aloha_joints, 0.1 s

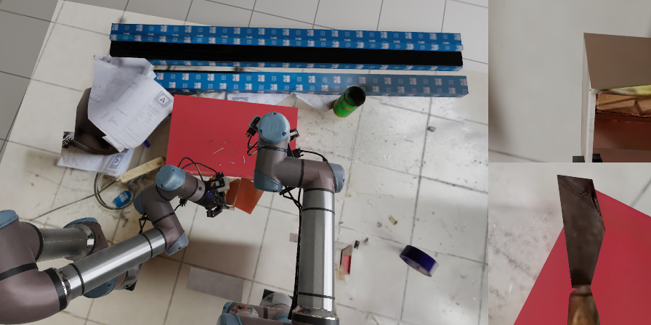R joints 97 -77 91 -112 -99 -30, 595 -155 255, 16 -14 -98, -59 78 -21, 24. L joints 44 -85 132 -158 -117 32, 346 -22 132, -10 -55 -83, 98 8 -17, 5. Camera 325 -96 1211, 18 4 -98, 26 -97 0
[0.764, -1.482, 2.299, -2.763, -2.036, 0.559, 0.06, 1.687, -1.348, 1.587, -1.946, -1.729, -0.529, 0.28]

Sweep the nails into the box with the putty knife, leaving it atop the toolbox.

[0.764, -1.482, 2.299, -2.763, -2.036, 0.559, 0.00, 1.711, -1.186, 1.375, -1.899, -1.714, -0.156, 0.00]
